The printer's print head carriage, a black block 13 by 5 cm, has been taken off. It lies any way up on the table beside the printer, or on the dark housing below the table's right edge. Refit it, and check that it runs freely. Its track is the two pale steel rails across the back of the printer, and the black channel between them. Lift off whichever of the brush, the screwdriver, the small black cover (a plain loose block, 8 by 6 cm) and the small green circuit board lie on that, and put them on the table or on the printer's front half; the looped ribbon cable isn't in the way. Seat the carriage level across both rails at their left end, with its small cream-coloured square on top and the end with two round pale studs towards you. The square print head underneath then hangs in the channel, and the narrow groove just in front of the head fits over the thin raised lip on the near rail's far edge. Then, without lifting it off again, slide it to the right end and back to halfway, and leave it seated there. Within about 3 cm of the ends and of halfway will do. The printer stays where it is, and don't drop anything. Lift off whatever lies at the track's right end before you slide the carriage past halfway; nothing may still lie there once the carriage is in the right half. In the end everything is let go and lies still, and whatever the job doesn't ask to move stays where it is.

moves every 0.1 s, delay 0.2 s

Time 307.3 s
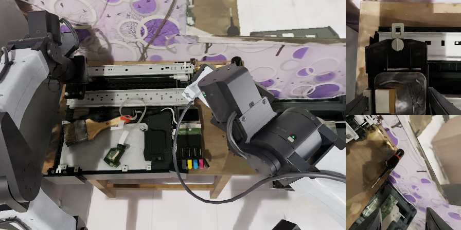C562 R539614322516565575562435543042 L431651359497589545600502504052

R543491494486526537500 L502512495497502498490
R539493497487525536500 L502512495498502498490
R532495498489522533500 L502512495498502498490
R527494500491520530500 L502512495498502498490
R516495501495514524500 L502509495498502498490
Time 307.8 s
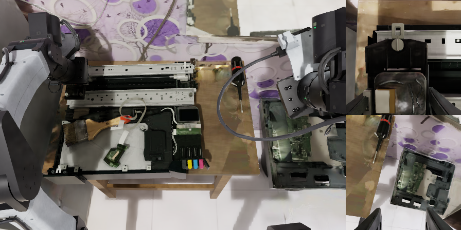C562 R565609319514584553596475515042 L431652359497589545600502503052

R508496502497509519500 L502505498
R499498501499504512500 L502503499
R496499501500501508500
R494500500500499505500
R496501499500499503500
